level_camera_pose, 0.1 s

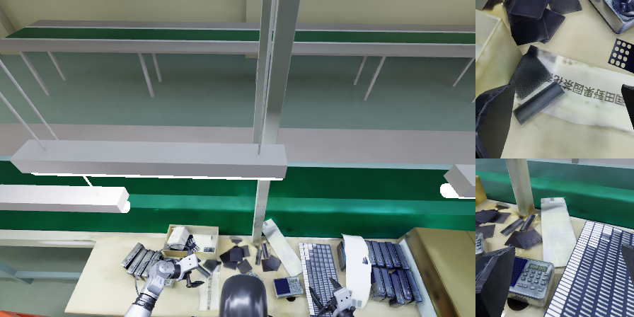R 303 916 255, -37 27 89, 92 3 38, 80. L -145 980 320, 71 67 21, 30 -2 -95, 80. Camera 1073, 0 72 69, 100 0 0
R576729314463527589592503538080 L464745330571567521530498405080

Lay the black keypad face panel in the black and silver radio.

L472749326573568511515500401080
